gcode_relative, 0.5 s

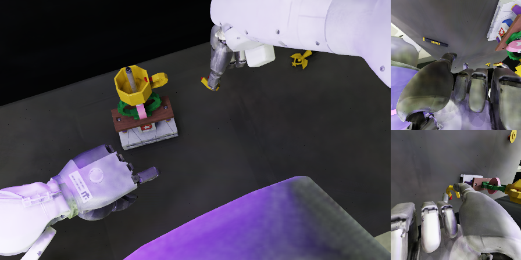R 522 -153 128, -40 36 -84, -63 56 54, 25, tips -29 -79 199, -25 -110 197, -14 -76 99, 6 -79 90, 22 -88 79. L 356 68 177, 11 -30 -95, 43 -85 31, 32, tips -45 76 196, -42 117 197, -18 73 100, 1 74 93, 22 80 85. Camera 187 29 789, 35 -14 -93, -37 -93 0

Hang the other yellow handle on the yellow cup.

T1 G91 G1 X-12.6 Y19.1 Z16.8 A4.9 B4.1 C-4.6 S0.0
T2 G91 G1 X-2.8 Y-6.9 Z8.8 A3.1 B-3.5 C-6.8 S30.9
